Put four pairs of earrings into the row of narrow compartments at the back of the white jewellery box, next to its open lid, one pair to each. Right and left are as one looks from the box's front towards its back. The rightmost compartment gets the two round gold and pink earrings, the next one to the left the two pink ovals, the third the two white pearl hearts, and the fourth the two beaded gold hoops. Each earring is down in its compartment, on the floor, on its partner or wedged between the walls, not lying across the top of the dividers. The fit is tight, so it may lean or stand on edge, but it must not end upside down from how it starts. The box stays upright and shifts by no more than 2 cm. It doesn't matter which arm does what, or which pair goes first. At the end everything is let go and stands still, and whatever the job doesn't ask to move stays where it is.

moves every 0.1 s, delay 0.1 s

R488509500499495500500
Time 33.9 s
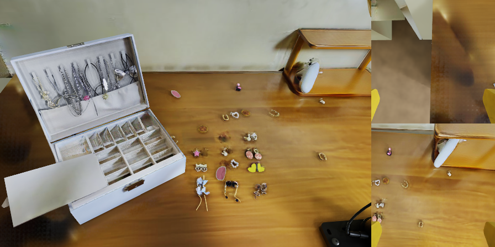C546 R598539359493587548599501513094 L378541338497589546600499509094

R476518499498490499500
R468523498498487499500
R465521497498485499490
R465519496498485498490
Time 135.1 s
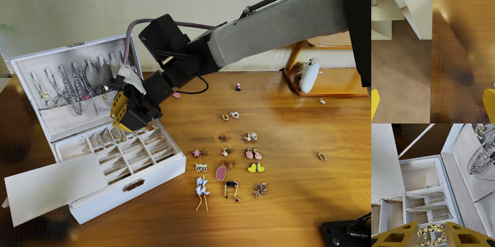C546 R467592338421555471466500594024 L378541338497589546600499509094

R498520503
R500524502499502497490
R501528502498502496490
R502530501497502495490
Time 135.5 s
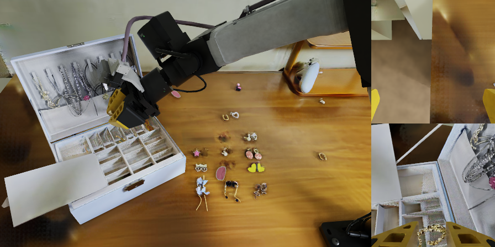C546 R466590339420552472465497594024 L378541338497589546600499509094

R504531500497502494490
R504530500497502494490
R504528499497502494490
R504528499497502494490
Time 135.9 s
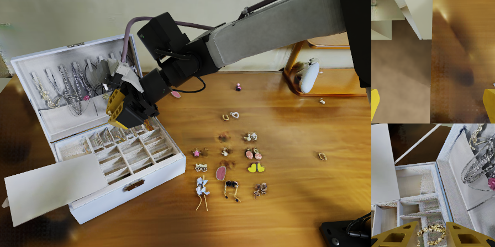C546 R465590339419552472465497594024 L378541338497589546600499509094

R504528500497502494490
R505526500497502494490
R504517500498501496490
R502506501
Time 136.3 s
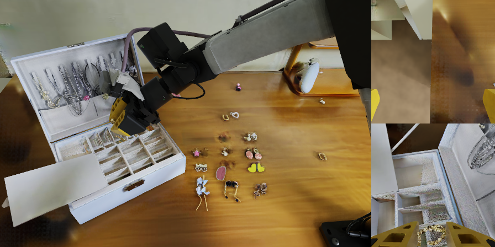C546 R466597339422555472466500594024 L378541338497589546600499509094

hold
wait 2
R500499501500500500514
R500499501500500500507
R500499501500500500505
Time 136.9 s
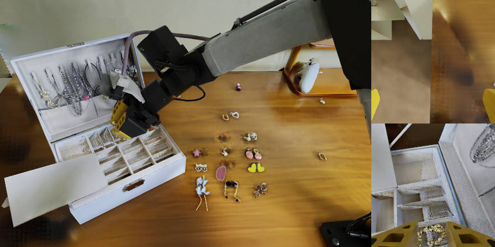C546 R467598339422556472466501594029 L378541338497589546600499509094

hold
hold
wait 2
R499491501
R499483501
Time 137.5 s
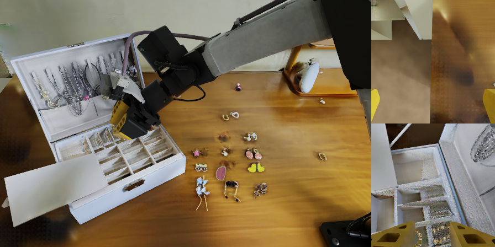C546 R467598338422556471466502594030 L378541338497589546600499509094

R502477504
R505472507503502503500
R517470512508503500500
R529467516512505497500
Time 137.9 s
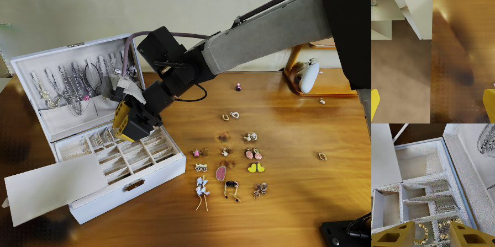C546 R469599338425559470467506594030 L378541338497589546600499509094

R529468519514504498500
R533475521516503495500
R538486520517502490500
R532489517516501491500
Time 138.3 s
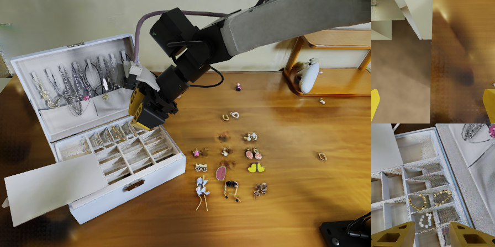C546 R478593342430568478471502596030 L378541338497589546600499509094

R532488519519499490505
R537489520520498488505
R540488523521496485505
R539485526522494485500
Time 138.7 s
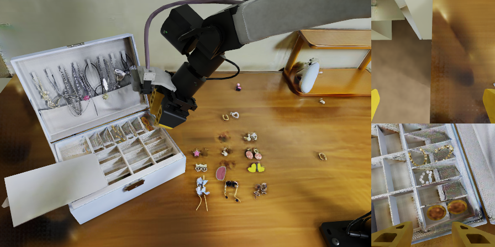C546 R490596345444581485471497596035 L378541338497589546600499509094

R536484528522491485500
R533482529522490485500
R534483529520489484500
R535486529518488483500
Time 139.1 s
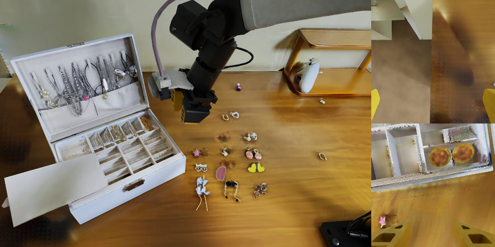C546 R504597349464593492462493592037 L378541338497589546600499509094

R536490529516487482500
R537496529514486481500
R540503528512486480500
R542508527509486479500
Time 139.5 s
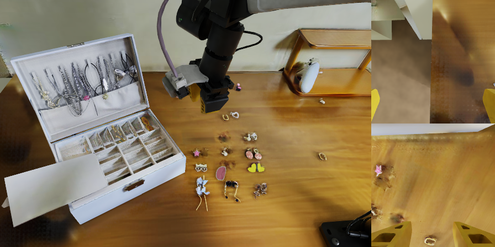C546 R515595355484599500451492587037 L378541338497589546600499509094

R532505522507489484500
R530505523506492488500
R530505521505494490500
R532507519504496490500
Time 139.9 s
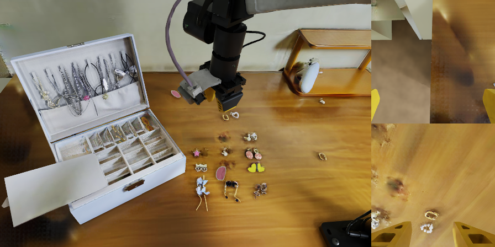C546 R526598360500600503443497582037 L378541338497589546600499509094

R531509514502497490500
R522509507501497492500
R519511504500498494500
R517512503500499496500
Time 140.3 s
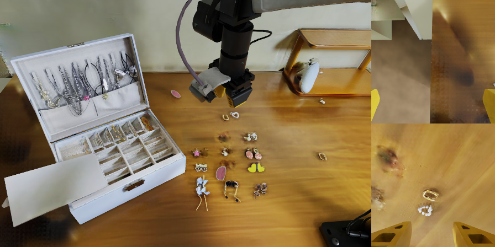C546 R532599365506600506442499582037 L378541338497589546600499509094

R517513503500501497500
R514511505
R510509503
R508509503
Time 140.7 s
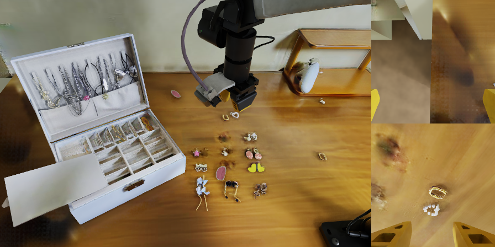C546 R536603365508600505444501583037 L378541338497589546600499509094

R507510502
R507511502
R507509502
R506507501
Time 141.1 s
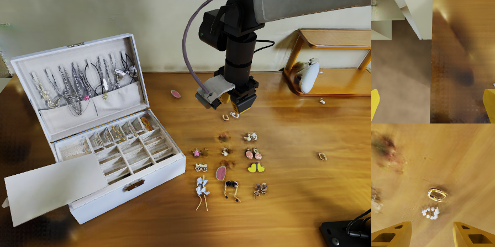C546 R536605366508600505444500583037 L378541338497589546600499509094

R506505501
R506505502
R506505501
R506505502
R505504501
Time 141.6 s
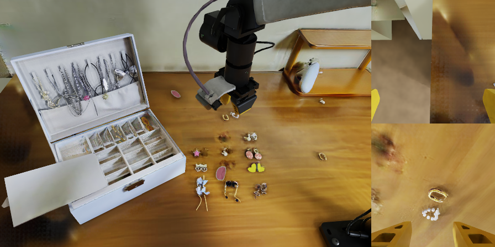C546 R537605366508600505443500582037 L378541338497589546600499509094

R503502501
hold
hold
hold
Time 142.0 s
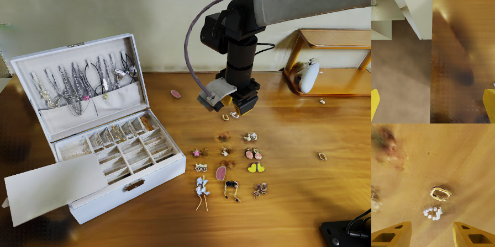C546 R538606366509599505443501582037 L378541338497589546600499509094

hold
R503505502
R506510504
R507514503
R506514501
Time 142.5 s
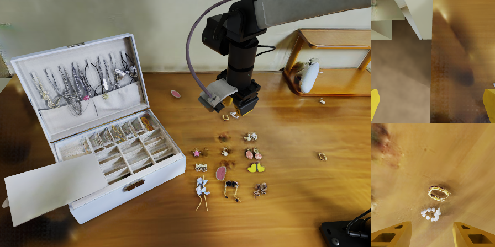C546 R539608367509599506443500582037 L378541338497589546600499509094

R504512500
R502507500
R501506500
R500506500
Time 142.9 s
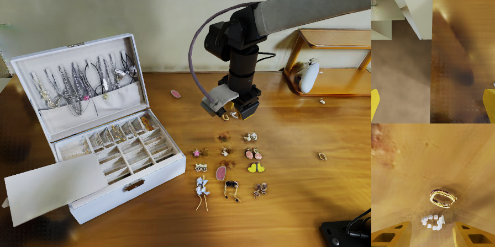C546 R540612367509599506443501582037 L378541338497589546600499509094

R500508499
R501509499
R501507499
R500504499
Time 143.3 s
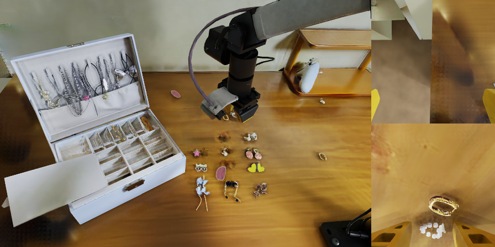C546 R540614367509599506443500582037 L378541338497589546600499509094

R500502500
R500502500
R500502500
R500502500
R500502500
R500502500
R500502500
R500502500499500500463
R500502500499500500463
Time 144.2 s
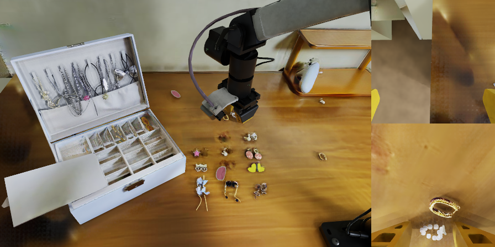C546 R540614368509599506443500582029 L378541338497589546600499509094

R501502498499500500480
R500502498499500500480
R501502498499500500480
R501502498
R501502498
R501502498
R501502498
R501502498
R501502498
R501502498
R501502498
R496490497499502502490
R492478495499503505490
R479466492500506512490
R466455491502508519490
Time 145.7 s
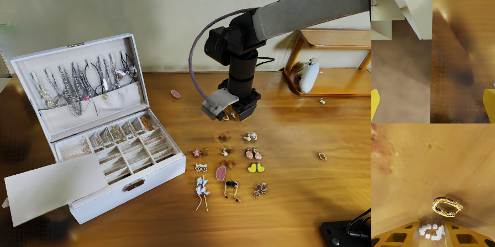C546 R541614367510599504443502582021 L378541338497589546600499509094

R454448490504511525490
R448446488504511529490
R455456488502508524490
R458464483498508524490
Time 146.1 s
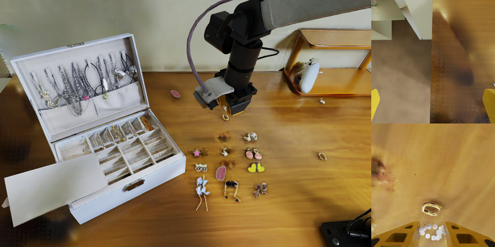C546 R532606365492599506451491587021 L378541338497589546600499509094

R457468480497508525490
R451466476495509528490
R449463473493508529490
R448463472491507530490
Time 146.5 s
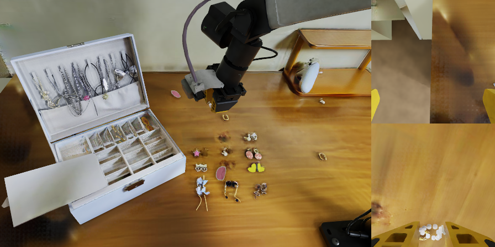C546 R520601362472596507461482590021 L378541338497589546600499509094

R449465471489506530490
R463469475490504522490
R464470473489502521490
R459468474489500523490
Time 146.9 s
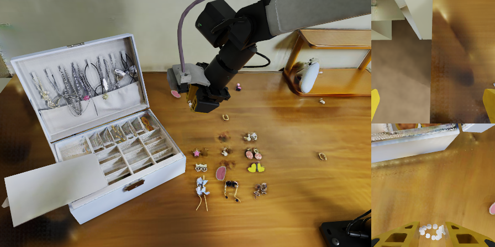C546 R508598358451587504471480594021 L378541338497589546600499509094

R464469475490499520490
R462471472488498519490
R459473472488497519490
R459476472488496518490
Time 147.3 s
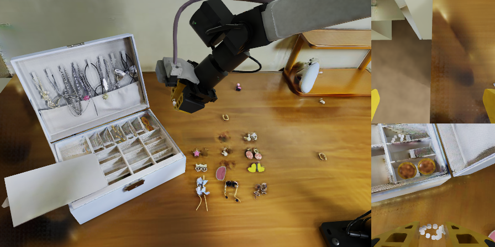C546 R497594355436577500475480595021 L378541338497589546600499509094

R459484469486494514490
R460491470486493511490
R460489474488493510490
R461481479491493511490
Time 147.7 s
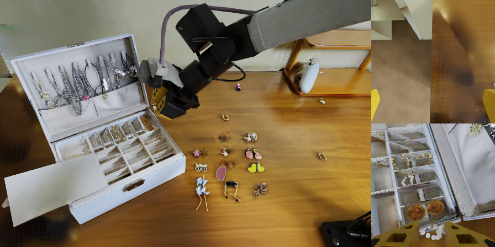C546 R487594349428569490473486595021 L378541338497589546600499509094

R466478484494494510490
R471481486496495507490
R475485487497495506490
R477485488497495505490
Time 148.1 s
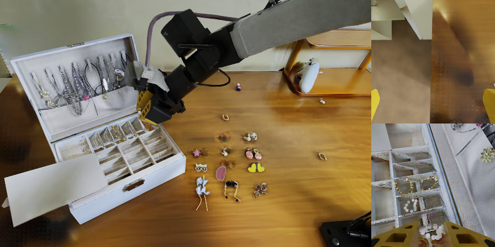C546 R479595346426565484470489595021 L378541338497589546600499509094

R481483490498496505490
R484484490498497505490
R487486490498497505490
R487490490498497505490
